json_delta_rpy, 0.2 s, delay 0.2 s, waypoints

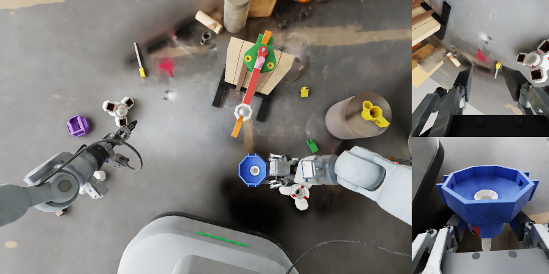R 263 -71 177, -21 61 -76, 97 21 -10, 58. L 313 361 223, 63 -15 -76, -43 75 -50, 44. Camera 289 69 967, 5 7 -100, 23 -97 -5

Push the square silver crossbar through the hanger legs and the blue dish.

{"right": {"position": {"x": -0.1, "y": -0.1, "z": -0.5}, "rotation": {"roll": 0.2, "pitch": 0.0, "yaw": 0.5}, "grip": 0.17}, "left": {"position": {"x": 6.5, "y": 11.4, "z": -4.8}, "rotation": {"roll": -4.2, "pitch": -2.1, "yaw": 7.4}, "grip": 0.45}}
